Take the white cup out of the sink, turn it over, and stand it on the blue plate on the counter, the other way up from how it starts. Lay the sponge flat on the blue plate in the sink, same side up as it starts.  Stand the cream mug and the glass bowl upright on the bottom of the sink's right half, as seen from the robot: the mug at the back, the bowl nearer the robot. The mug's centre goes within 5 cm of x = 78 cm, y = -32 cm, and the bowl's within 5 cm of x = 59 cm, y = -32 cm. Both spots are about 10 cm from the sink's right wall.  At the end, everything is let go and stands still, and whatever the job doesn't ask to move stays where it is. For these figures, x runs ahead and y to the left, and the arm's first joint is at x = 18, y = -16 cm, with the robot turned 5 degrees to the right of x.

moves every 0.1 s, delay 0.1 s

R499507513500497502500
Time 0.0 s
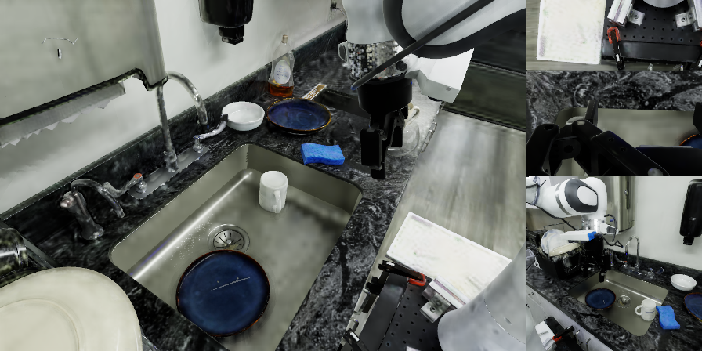C541 R556583355531595494445513417088e627491290

R497513527500494503500
R497519539499492504500
R498523547499491504500
R498525549499490504500
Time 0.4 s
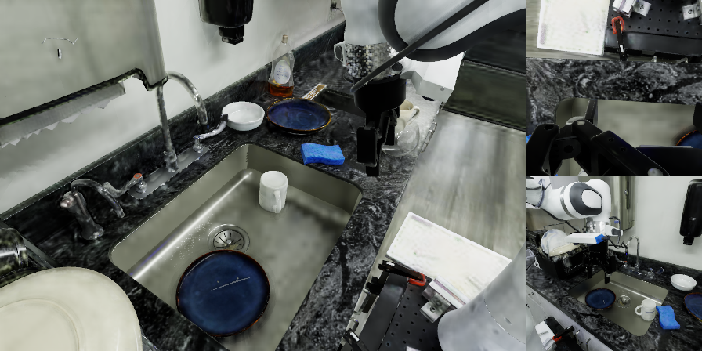C541 R555586360528596496449511415088e626490292

R498525550500490505500
R497524550500489505500
R497522550500489505500
R497521551500489504500
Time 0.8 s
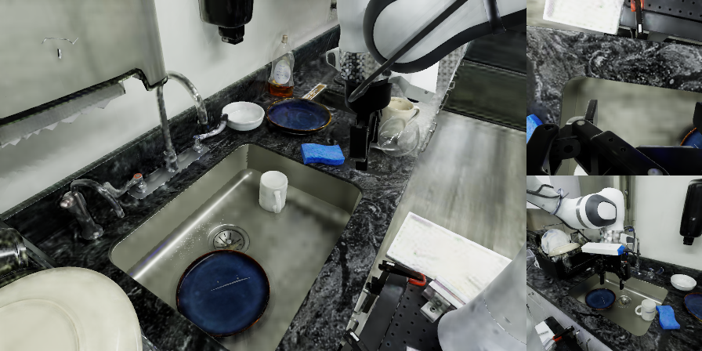C541 R554593373523597497457507410088e620488298

R497520552500490504500
R496520553500490504500
R496520554500489504500
R496520555500489504500
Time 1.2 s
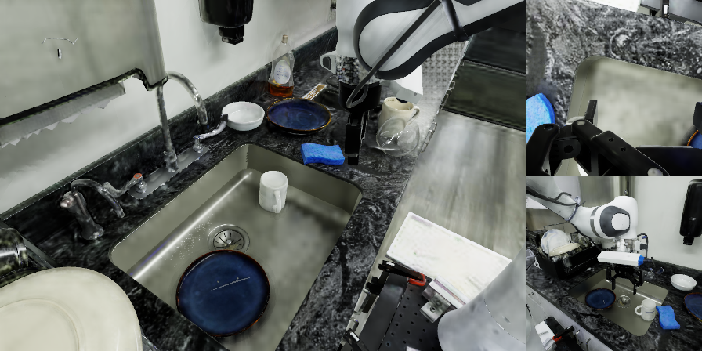C541 R553600386517598498465504406088e614487305

R496521555500489504500
R495521554500489504500
R494521553500490504500
R493522552500490505500
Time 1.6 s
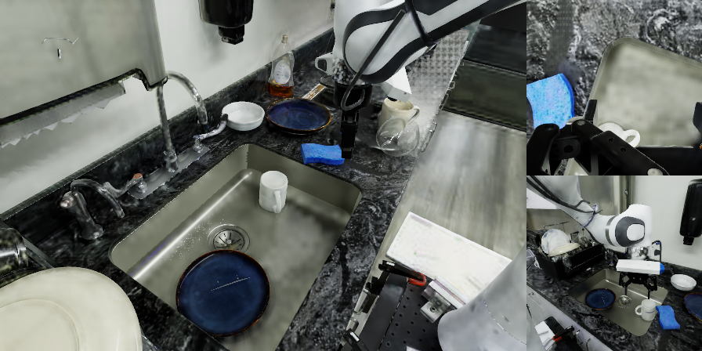C541 R552606400513599500476503403088e606486314

R493522552499490505500
R493522553499490505500
R494522554499490505500
R495516541500493504500
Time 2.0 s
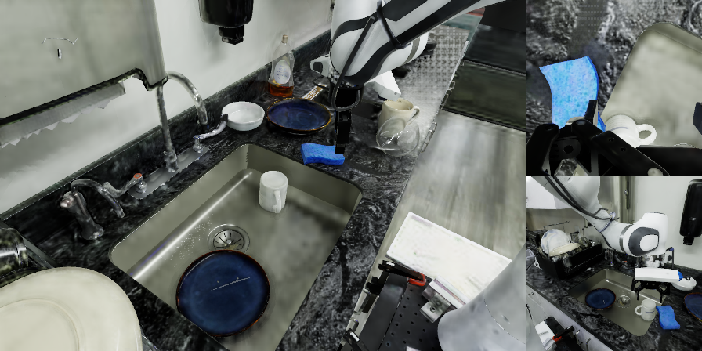C541 R551613412508600500485501401088e598488323

R495515539500493504500
R494513535500493504500
R495511535500494504500
R497508528501496503500
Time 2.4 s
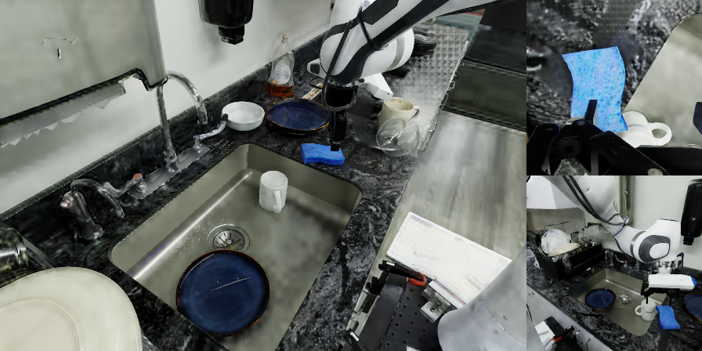C541 R550618421505600499492500400088e591490330

R497508526501496502500
R497507523501496502500
R496506522500496503500
R497505521500497503500
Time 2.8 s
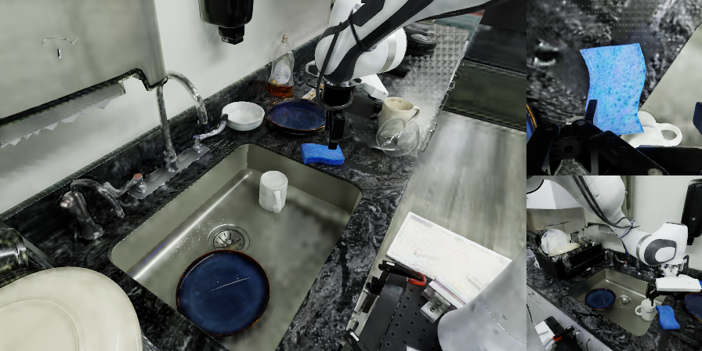C541 R549620427504600499496500400088e588493334

R498504519501497503500
R498504518501497502500
R497504517501497502500
R496504517501497503500
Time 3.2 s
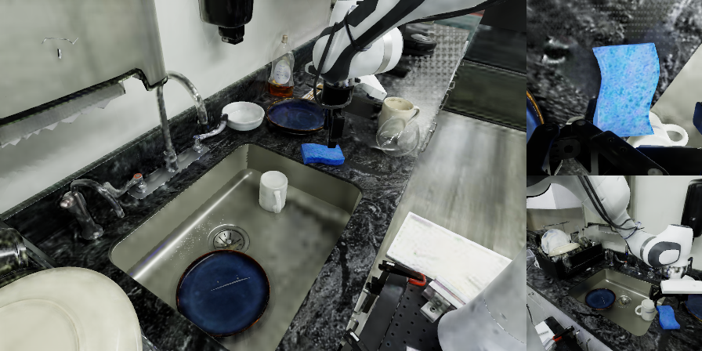C541 R549622430502600499498499400088e586494337

R496503515501498503500
R497501512
R497500509
R497499508
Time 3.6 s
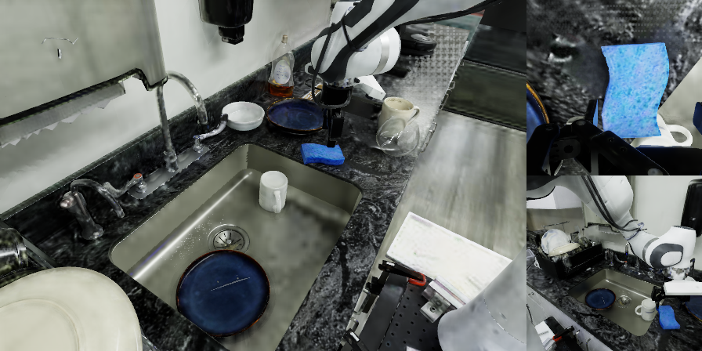C541 R549623432501600499500499400088e585495338

R497499507
R497499507
R498500506
R499500504
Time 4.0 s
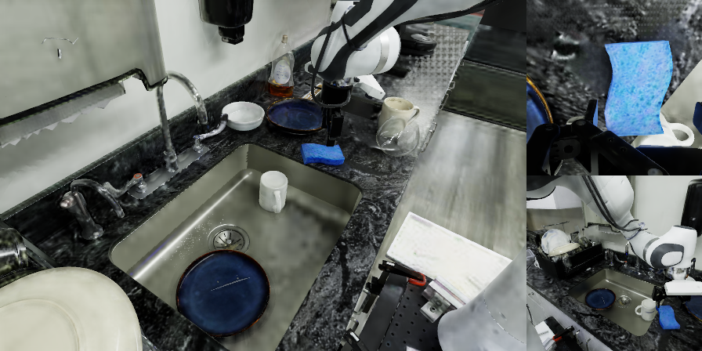C541 R549623433500600500500500400088e585495339

R499500502
hold
hold
hold
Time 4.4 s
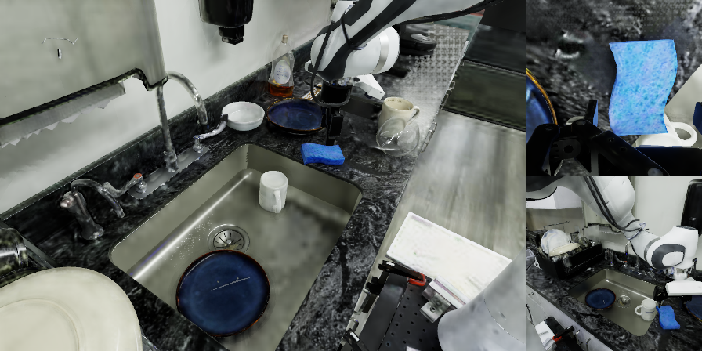C541 R548623434500600500500500400088e585495339

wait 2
R500514499
R499528497500499499500
R499538497
R500542496
R501538496
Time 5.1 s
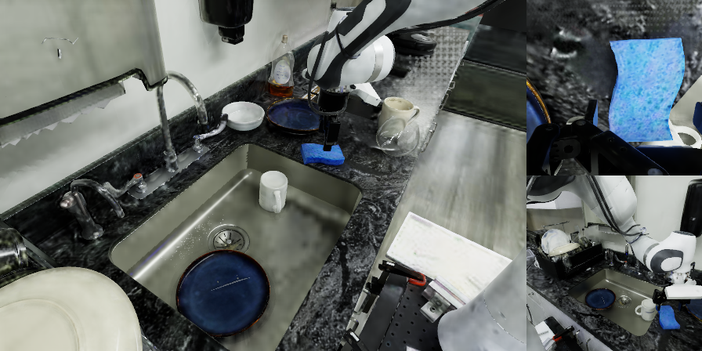C541 R547629434500600500501500400088e582497342

R502531497
R503518497
R502508497
R502501497
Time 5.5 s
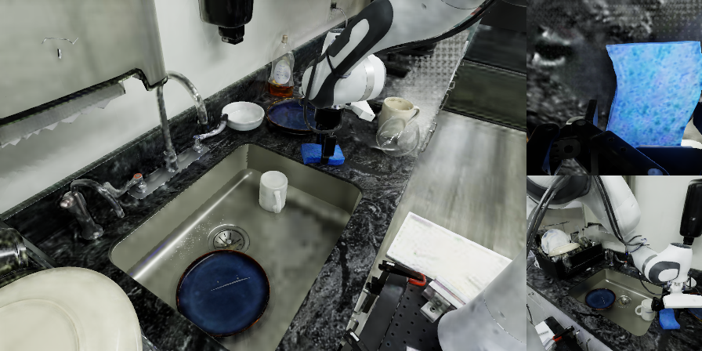C541 R548639434501600500501500400088e578501346

R501498497
R501497497500500501460
R501498497500500501460
R501498497500500501460
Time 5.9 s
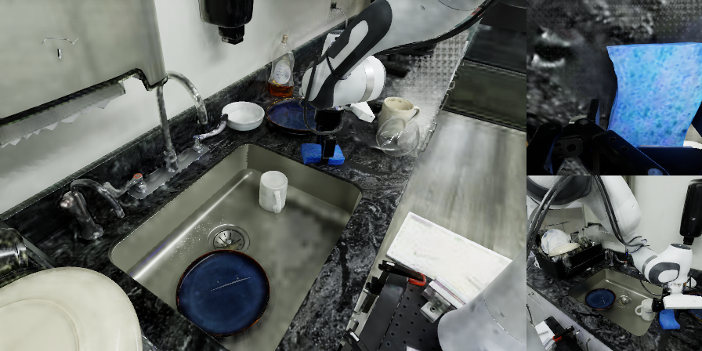C541 R548639434501600500501500400079e578501346

R501498496500500501460
R501498496500500500460
R501498496500500500460
R501499496500500500460
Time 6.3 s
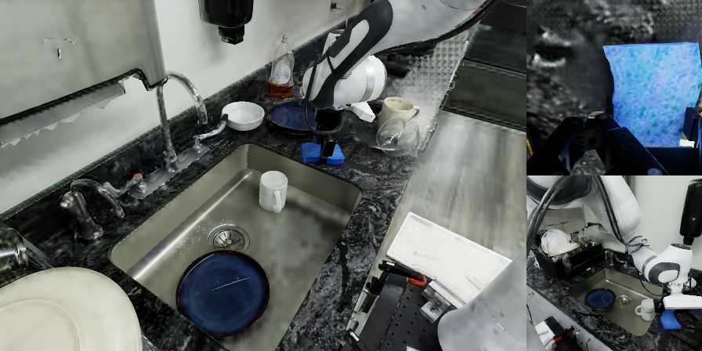C541 R548639434500600500501500400060e579501346

R501499497500500500460
R501499498
hold
hold
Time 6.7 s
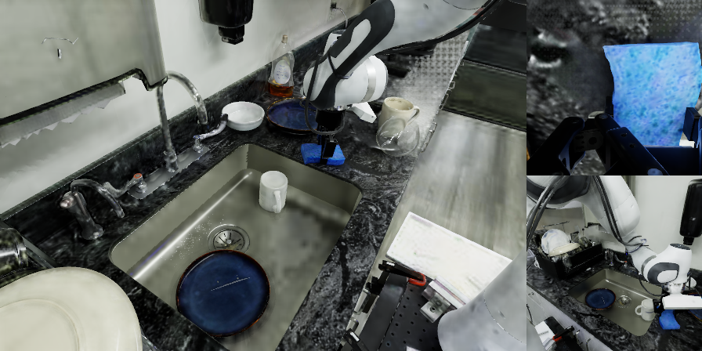C541 R548639433500600500501500400060e579501346

hold
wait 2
R498486499
R497472498
R494461492
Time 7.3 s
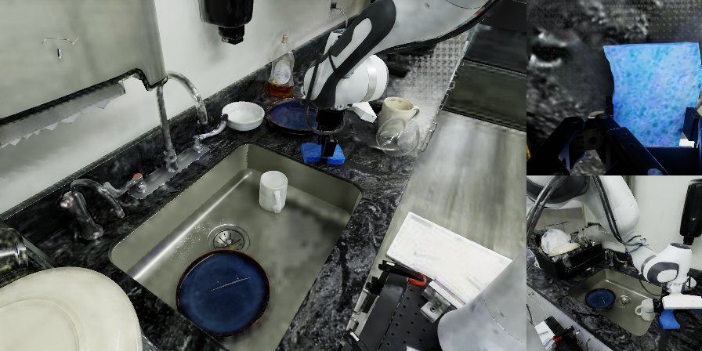C541 R548638434500600501501501400060e580500345

R493455485
R495467484
R498480486498501498490
R502493490498501497490
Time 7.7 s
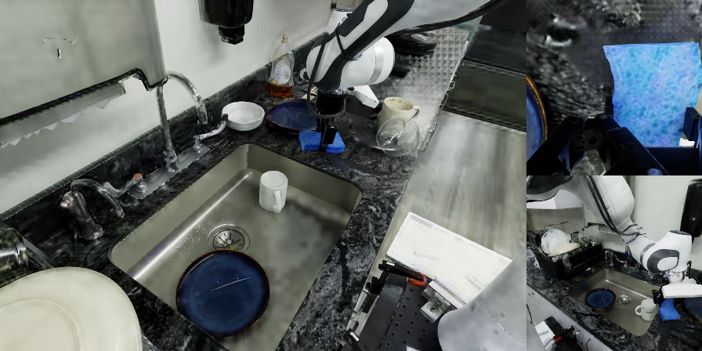C541 R545626432498600502502502400060e584496340

R504501493498501497490
R504503495498502497490
R504502496498502497490
R502501498499501497490
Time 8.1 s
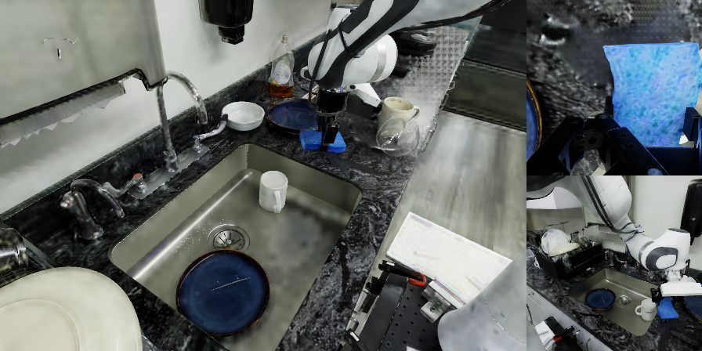C541 R545626430498600501502501400060e585495338

hold
hold
R500499502
R500499503
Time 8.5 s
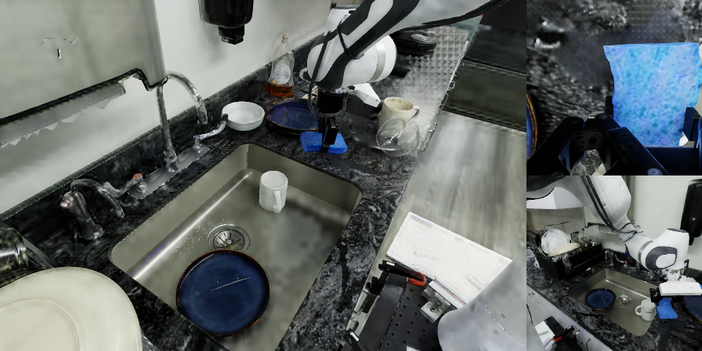C541 R546626429500600500501500400060e584495338

R500499503
R499499503
R499500502
R499501502
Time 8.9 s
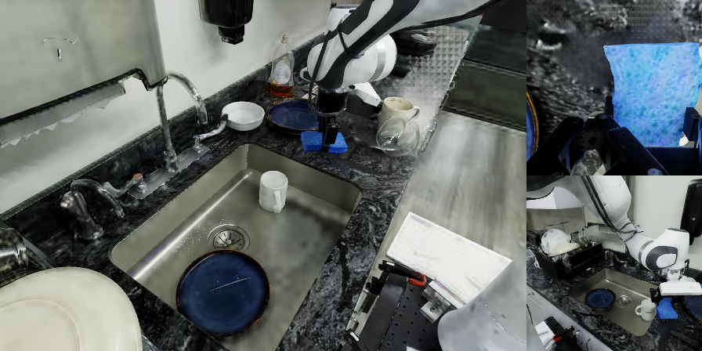C541 R546625430500600500501500400060e584495338

hold
hold
hold
hold
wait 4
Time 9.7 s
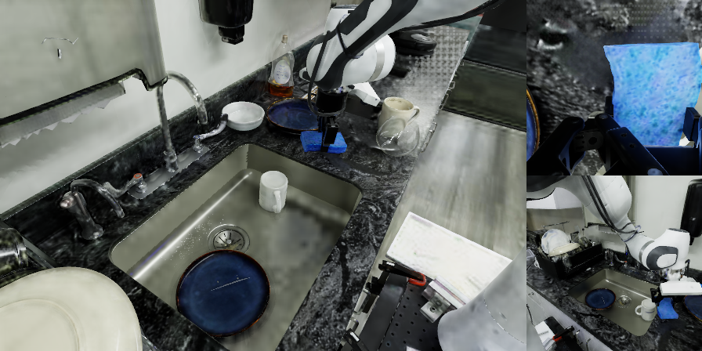C541 R546626430501600500501500400060e584495338

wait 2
R491501488
R483502476
R476503464
R473504456
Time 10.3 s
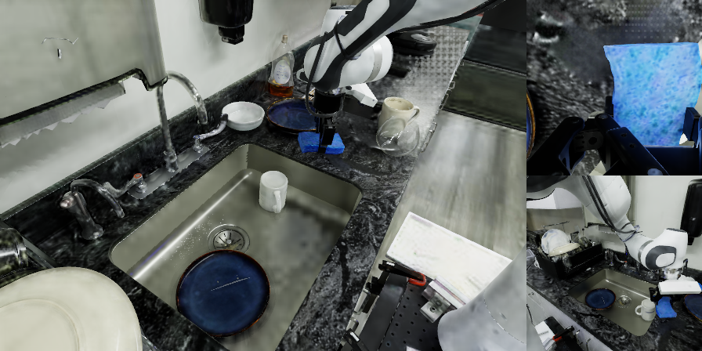C541 R543626428501600500502500400060e583495338

R474502453
R476500453
R477498454502501502490
R478498455502501503490
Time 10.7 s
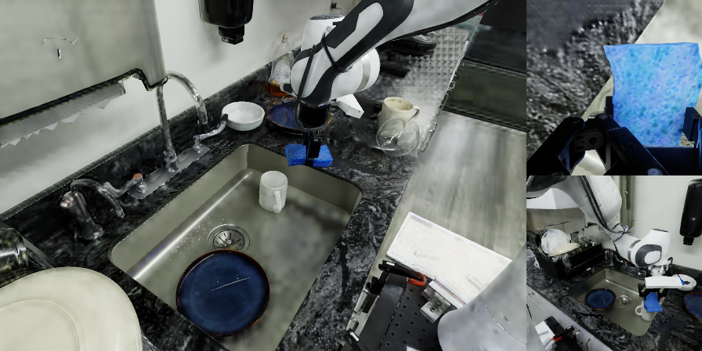C541 R533629416503600498502498400060e582494335

R478499455502501503490
R478499455502501503490
R478500455502501502490
R478500456502501502490
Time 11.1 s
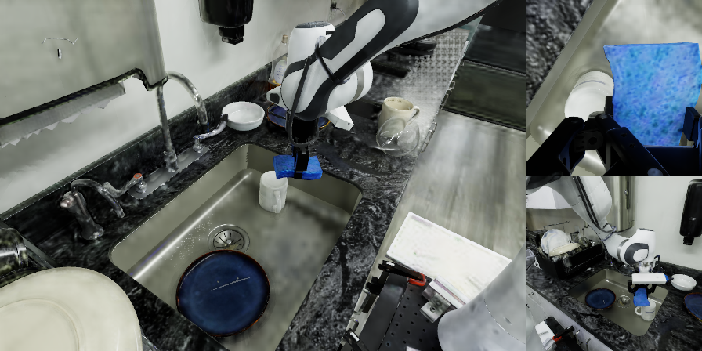C541 R525630404502600498502498400060e582493331

R478501456503501502490
R478502457503501503490
R479505457502501503490
R479507458502501503490
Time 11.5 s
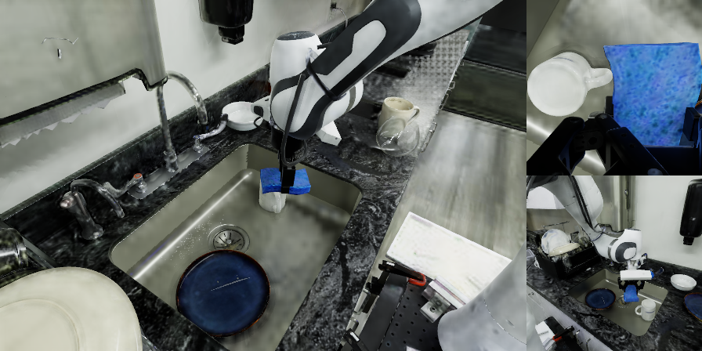C541 R516631392502600498502498400060e580493328

R480510459502501502490
R480513460502501502490
R480518462502501502490
R479523464
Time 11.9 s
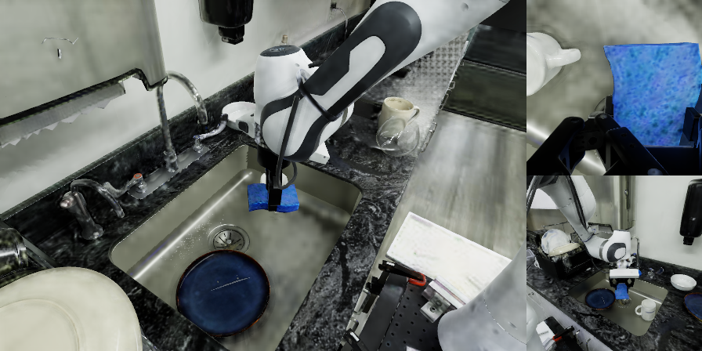C541 R509634379502600498502498400060e578493326

R480527466
R480529467
R480530468
R479530469
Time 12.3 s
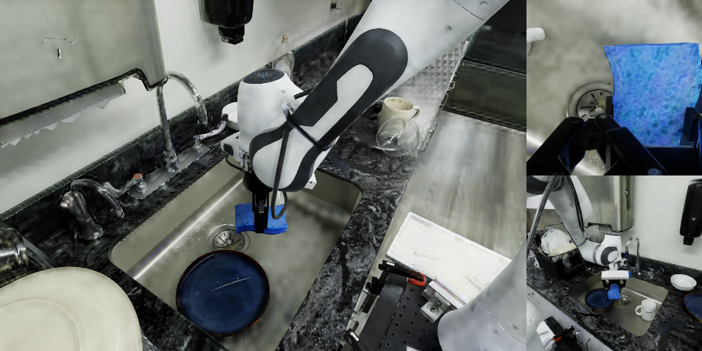C541 R502641369502600499502499400060e573495325

R478529469
R476529470
R475529470
R474529471
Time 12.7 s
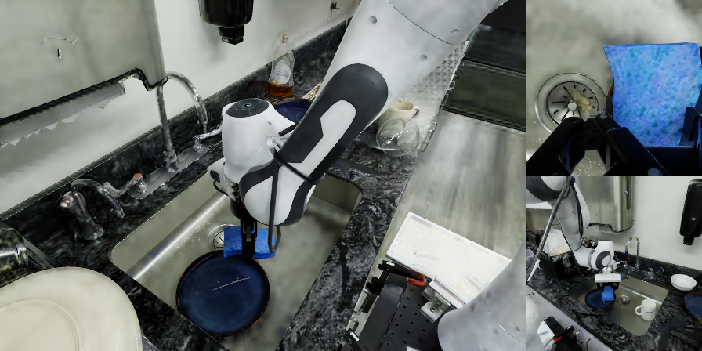C541 R496649358502600499502499400060e565499325

R474530471
R474529472
R480522480
R483521484
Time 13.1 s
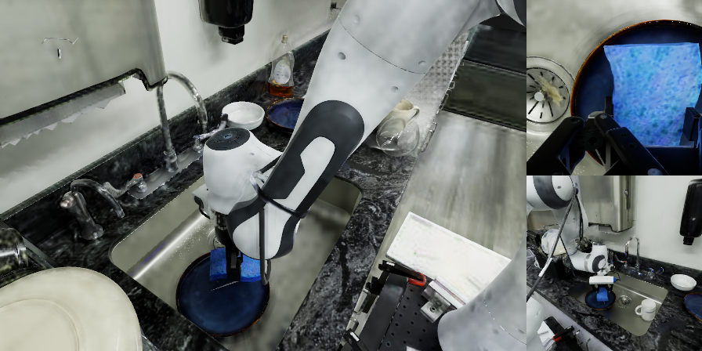C541 R489657349502600499502499400060e558504324

R486520488
R487519490
R489517491
R492516494
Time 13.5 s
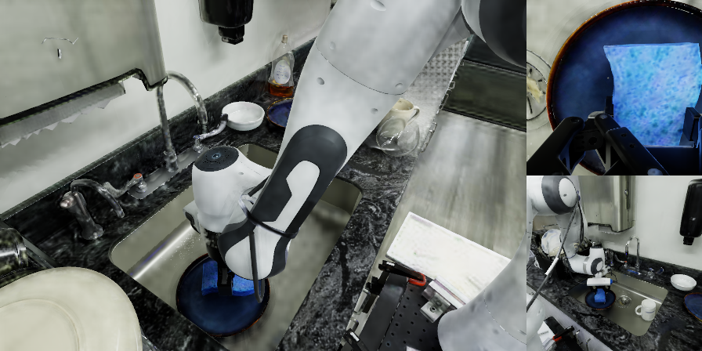C541 R486663344502600499502499400060e552508323

R494514497
R496513499
R497512500
R497512500
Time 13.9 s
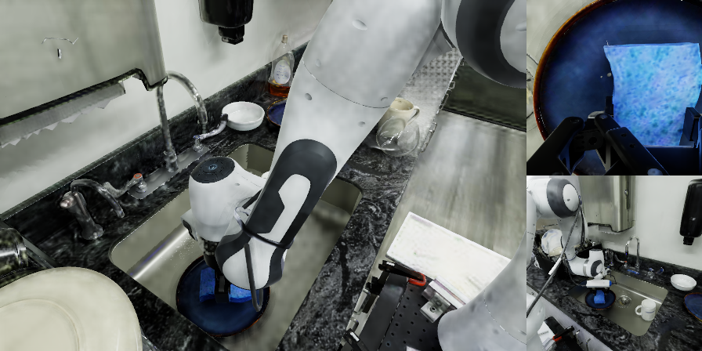C541 R485667343502600499502499400060e549510323

R497511500
R497510500
R497507500
R497504500
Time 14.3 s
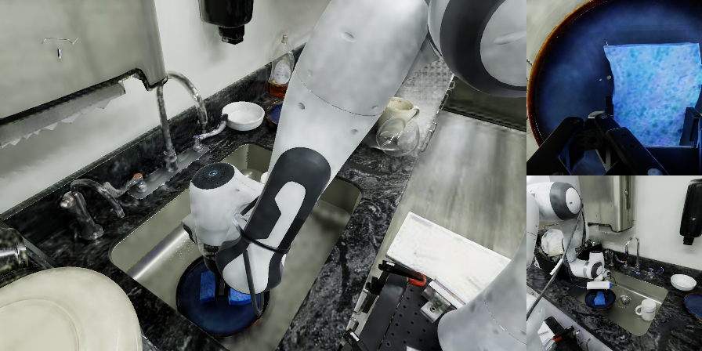C541 R485670343502600499502499400060e548512324

R497502500
R498501500
hold
hold
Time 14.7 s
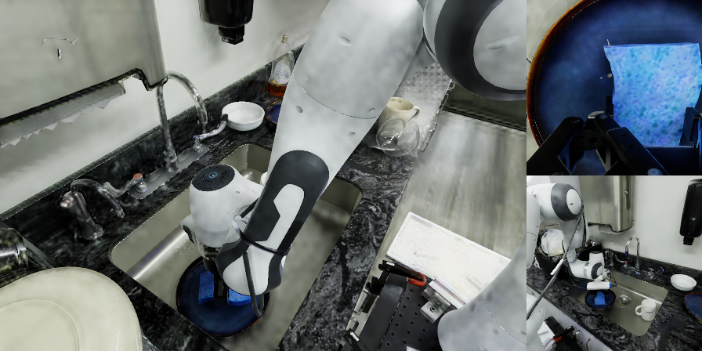C541 R484670343501600500502500400060e547513324

hold
R502500499
R502500499
R502500499
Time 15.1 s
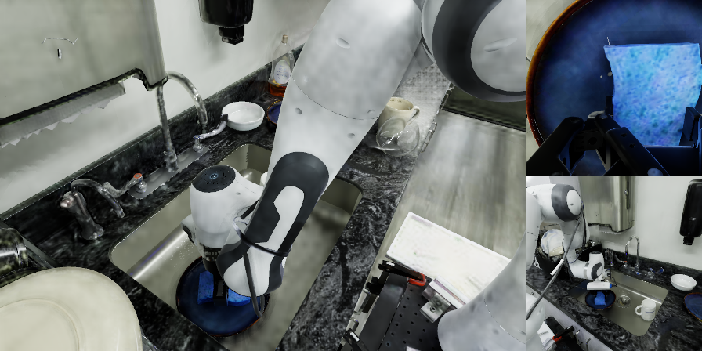C541 R483671343500600500501500400060e547513324

R502499499
R502499499
R502499499
R502499499
R502499499
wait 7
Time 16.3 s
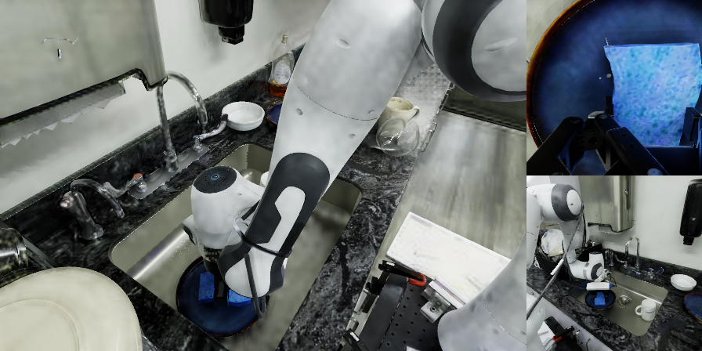C541 R484671343500600500501500400060e547513324

hold
hold
hold
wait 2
R499499501500500500528
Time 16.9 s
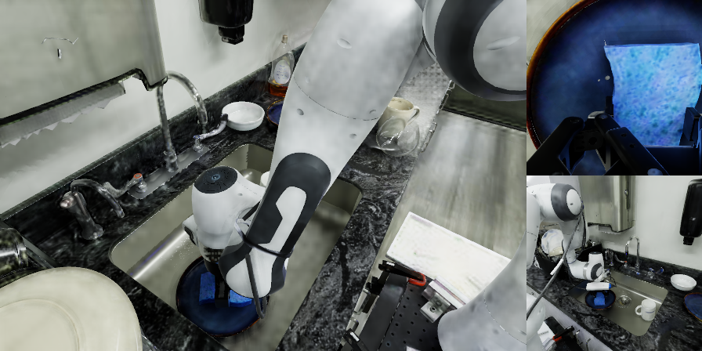C541 R484671343500600500502500400060e547513324

R499499501500500500528
R499499501500500500528
R499499501500500500520
R499499501500500500511
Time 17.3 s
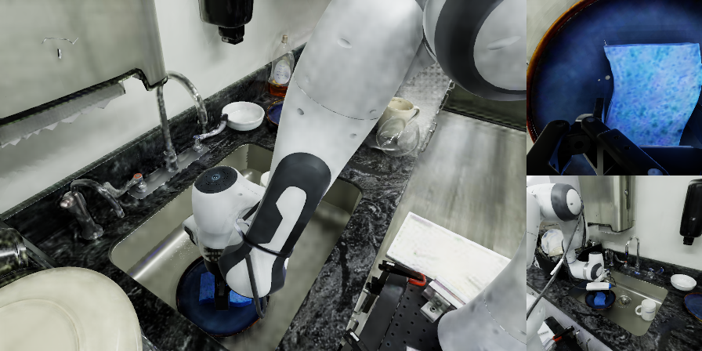C541 R484671343500600500502500400081e547513324

hold
hold
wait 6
R501486503
R501472505500499500500
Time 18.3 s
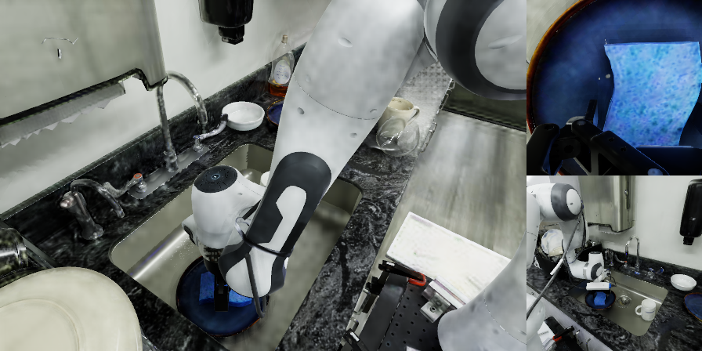C541 R484670343500600500502500400087e548512324

R507467516499495500500
R513466527499491501500
R520474537499488501500
R523481541499486501500
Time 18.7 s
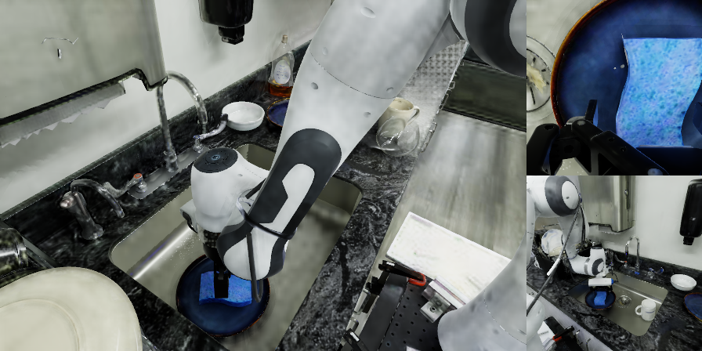C541 R484662348499600500506500400087e552508325

R524487541498485501500
R522489539498484501500
R520490538498483501500
R519489538498483501500
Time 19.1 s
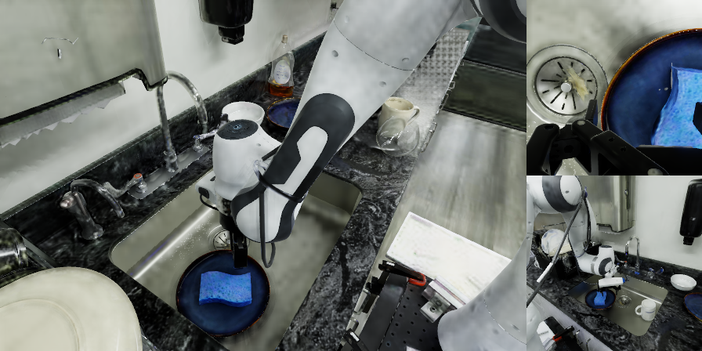C541 R490658362498600500519500402087e559505331

R518489537498483501500
R517488538498483502500
R516488539498483502500
R516488540498484502500
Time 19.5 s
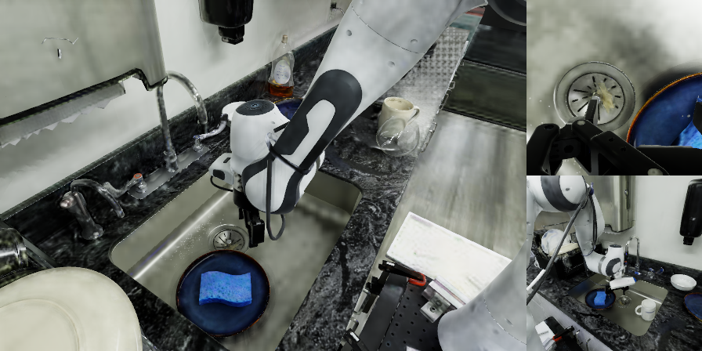C541 R496655374497600498534499406087e564504337

R514488540498484502500
R512489540498484502500
R511489541498484502500
R511489541498484502500
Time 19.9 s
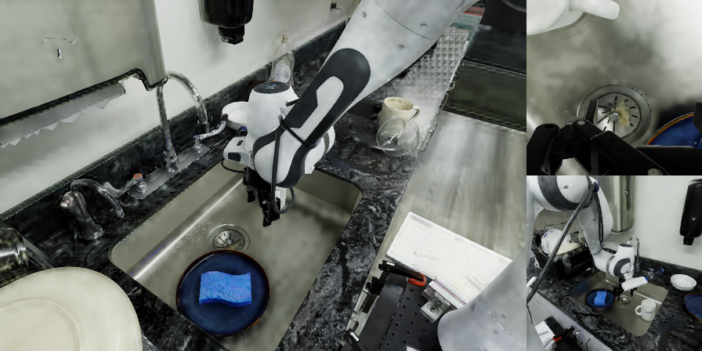C541 R503652387496600497548499412087e569503341

R510489541497484502500
R510490541497484502500
R509490542497484503500
R508491542497484503500
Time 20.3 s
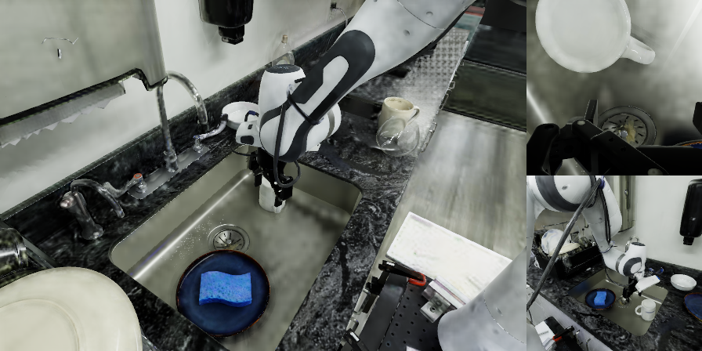C541 R508648400496600496560499420087e574503345

R506493539497485503500
R504496535497487503500
R500499529497489503500
R496503519497492503500
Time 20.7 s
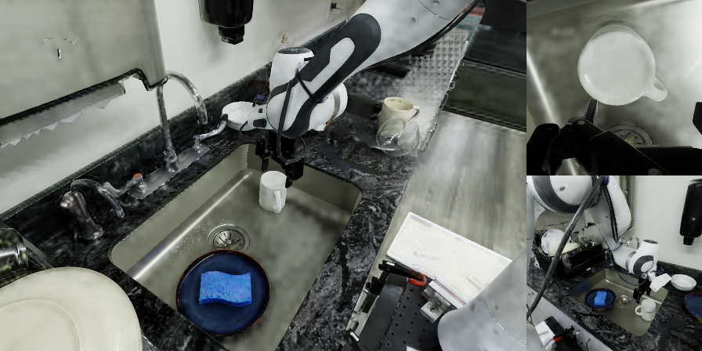C541 R514644412496600495571499429087e578503348

R494505515497493503500
R494505513497493503500
R494505514497494503500
R494504514497495503500
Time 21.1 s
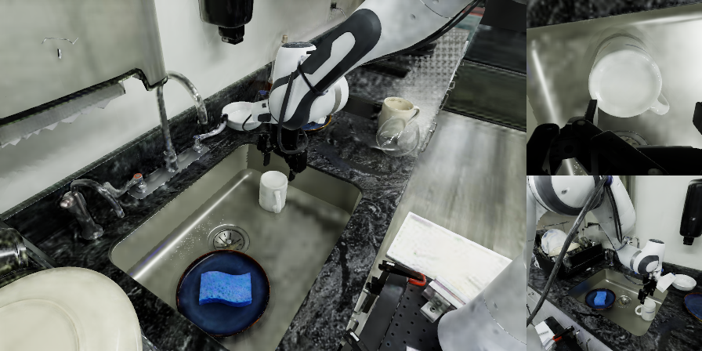C541 R515643416496600495575499434087e579504350

R494504513497495503500
R494504512497496503500
R494505511497496503500
R494505511497496503500
